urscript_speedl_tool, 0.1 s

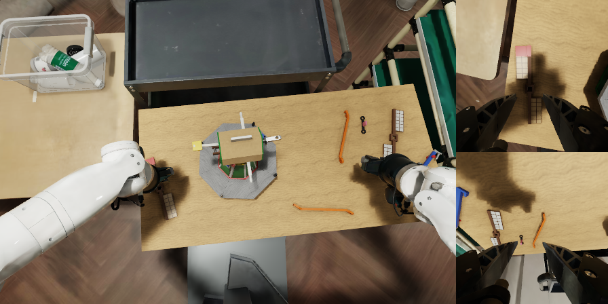R 415 722 165, 4 87 50, -100 0 8, 45. L -220 787 96, -1 100 1, 96 0 29, 44. Camera 861, 0 97 24, 100 0 0

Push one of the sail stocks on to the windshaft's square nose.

speedl(in_tool([-0.007, -0.123, 0.072, 0.03, -0.10, 0.08]), a=5) # right
rq_move(98) # right
speedl(in_tool([-0.005, -0.004, 0.004, 0.00, 0.00, 0.00]), a=5) # left
rq_move(102) # left
